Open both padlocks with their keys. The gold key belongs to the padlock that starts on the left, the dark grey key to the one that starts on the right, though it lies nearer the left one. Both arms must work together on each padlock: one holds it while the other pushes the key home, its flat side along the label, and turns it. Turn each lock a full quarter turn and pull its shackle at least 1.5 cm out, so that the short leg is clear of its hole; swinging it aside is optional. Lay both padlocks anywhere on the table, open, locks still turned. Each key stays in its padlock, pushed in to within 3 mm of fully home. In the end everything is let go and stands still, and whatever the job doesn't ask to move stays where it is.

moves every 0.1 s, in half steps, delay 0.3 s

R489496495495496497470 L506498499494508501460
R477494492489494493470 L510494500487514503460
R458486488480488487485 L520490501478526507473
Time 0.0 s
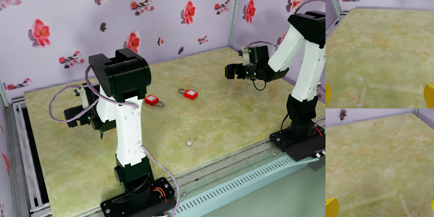C536 R584655538480542589598502521094 L430654462446541573582504558094

R441468488479484485500 L525476506475538510492
R436464485474482481500 L526468510472544512500
R440478475467480476500 L527474508469546511500
R442494468460480470500 L534484504465548508500
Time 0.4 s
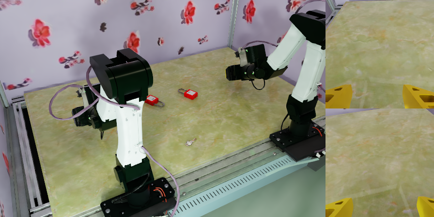C536 R578655537477550584596500527065 L433655461452547574586510550048

R443500462457478467500 L537490499461548507500
R442504457455478466500 L538492497461550507500
R443516455453476464500 L538490495461550507500
R444530450450476461500 L539492493463550508500
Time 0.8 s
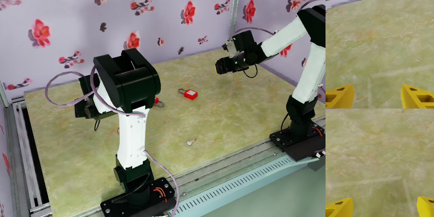C536 R566649535473563573592496538065 L436652463464557574593521529047

R447532448450474461500 L541492491463550508500
R445530448449474463500 L542494489463550508500
R447528446451474466500 L543496492463550508500
R448534444451474466500 L544502490462550505500
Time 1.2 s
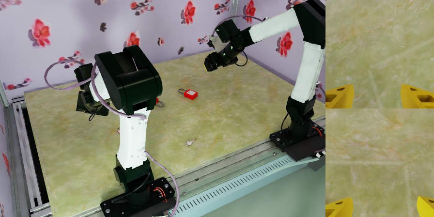C536 R554648532476579557586491549065 L440651463477569569596528504047

R450538443449472465500 L546512488458550504500
R450544441449472465500 L550520487456552502500
R452546441449472465500 L551520485456552502500
R453552437449472463500 L549522483458550502500
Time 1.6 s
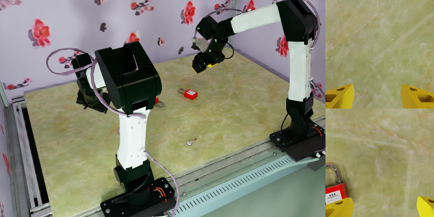C536 R542650528482591537578490562065 L442649463486578561592533480047

R456554436449472463500 L547522483458550504500
R472550438453476466500 L546524480456548504500
R488544439458480469500 L542526479455548506500
R513528447467486476500 L539528476455546508500
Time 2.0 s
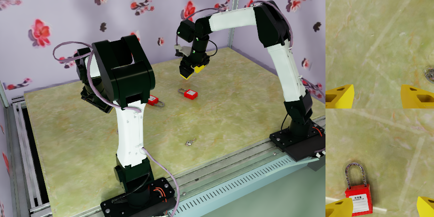C536 R528657526489598518568494573065 L448651463496587549583530454047

R523514456476492482500 L536530472455546508500
R525508463481494485500 L536532472453546507500
R520506470486496488500 L534534471453546507500
R514504475488496491500 L525526471464534506500
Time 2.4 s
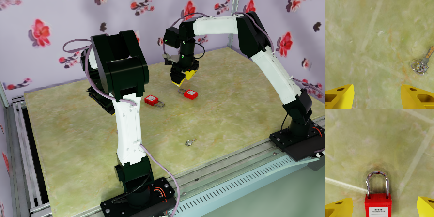C536 R524662522497600506563497578065 L453654464501594534569524432047

R514506477488496491500 L522522468466530504500
R511504480490496491500 L518518469468526503500
R508506483493498494500 L520518476470526503500
R507506487495498495500 L521520474471524501500
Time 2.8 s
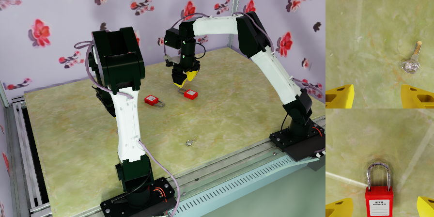C536 R526661520499600503562498578065 L456658463501598519555515418047

R506504493 L521518472471522501500
R505504497 L517518473473520502500
R502504500 L517518473473520502500
R501504502 L515514473475516500500
